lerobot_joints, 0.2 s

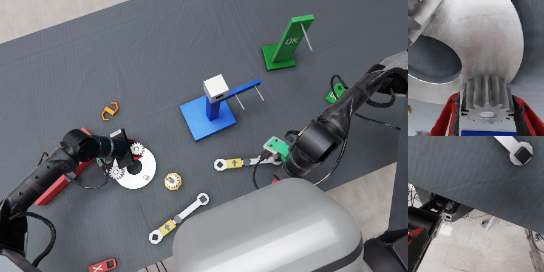R joints 32 133 -23 -3 -89 90, 179 -195 164, -16 3 -99, 36 -93 -9, 98. L joints -19 141 -84 6 58 -143, 435 167 27, -2 -39 -92, 100 -3 -1, 42. Camera 204 34 919, 21 -9 -97, -39 -92 0
{"right_j1.pos": 31.6, "right_j2.pos": 133.4, "right_j3.pos": -22.6, "right_j4.pos": -2.8, "right_j5.pos": -89.1, "right_j6.pos": 90.3, "right_grip.pos": 100, "left_j1.pos": -18.6, "left_j2.pos": 141.0, "left_j3.pos": -83.5, "left_j4.pos": 6.4, "left_j5.pos": 58.5, "left_j6.pos": -142.9, "left_grip.pos": 43}

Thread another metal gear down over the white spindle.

{"right_j1.pos": 31.6, "right_j2.pos": 133.4, "right_j3.pos": -22.6, "right_j4.pos": -2.8, "right_j5.pos": -89.1, "right_j6.pos": 90.3, "right_grip.pos": 100, "left_j1.pos": -18.6, "left_j2.pos": 141.0, "left_j3.pos": -83.5, "left_j4.pos": 6.4, "left_j5.pos": 58.5, "left_j6.pos": -142.9, "left_grip.pos": 0}
